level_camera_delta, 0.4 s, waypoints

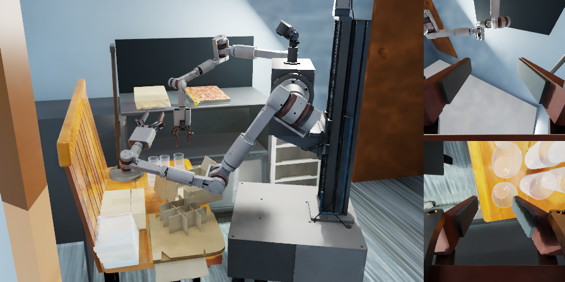R -155 769 2058, -2 100 0, -99 -2 -11, 50. L -244 504 1724, 25 -42 87, -96 1 28, 63. Camera 897, 0 34 94, 100 0 0

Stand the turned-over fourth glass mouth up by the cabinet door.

R500477500500500500528 L500500500500501500501
